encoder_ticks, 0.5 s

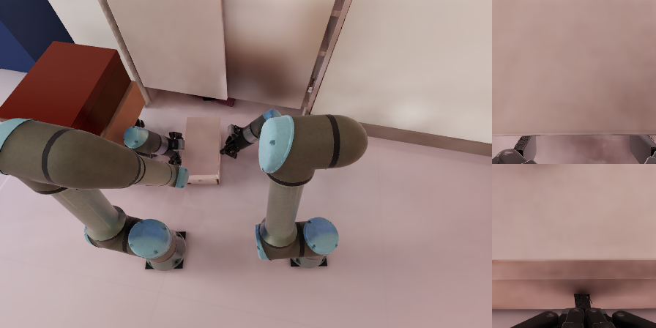R joints 93 -74 132 -150 -48 94, 412 61 46, 0 67 -74, 100 0 0, 0. L joints 76 -82 149 -182 -106 -103, 412 227 40, 32 -37 -87, -94 0 -34, 88. Camera -189 -9 1041, 48 -3 -88, -2 -100 2
3103,1206,3553,340,1496,3114,0,2915,1113,3740,-21,839,873,88

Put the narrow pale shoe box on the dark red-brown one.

3104,1170,3544,384,1496,3115,0,2913,1057,3730,45,837,872,88
